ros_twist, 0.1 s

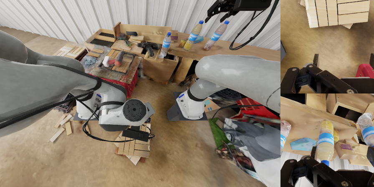R 348 -438 780, 46 1 -89, -1 100 0, 88. L -156 10 419, 10 -2 -99, 21 98 0, 88. Camera -261 1 987, 48 0 -88, 0 -100 0

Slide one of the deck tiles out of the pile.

right_twist: {linear: {x: 0.000, y: 0.000, z: 0.000}, angular: {x: 0.00, y: 0.00, z: 0.00}}
right_gripper: {position: 0.088}
left_twist: {linear: {x: -0.229, y: 0.041, z: -0.184}, angular: {x: -0.03, y: 0.04, z: 0.02}}
left_gripper: {position: 0.088}
